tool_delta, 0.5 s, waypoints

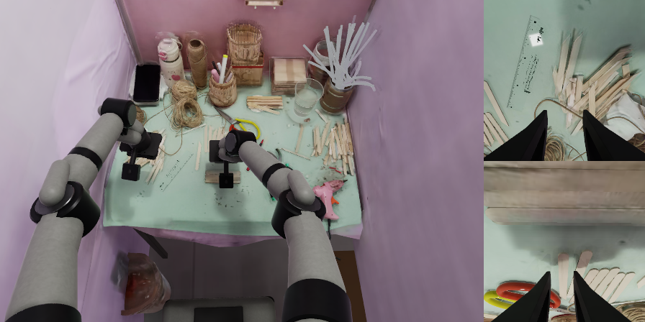R -26 970 507, 1 93 36, -100 1 0, 20. L -253 890 461, 3 100 8, -99 1 17, 31. Camera 994, 2 89 45, 100 -2 0

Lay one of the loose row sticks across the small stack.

R505500511500500500500 L500500500500500501499
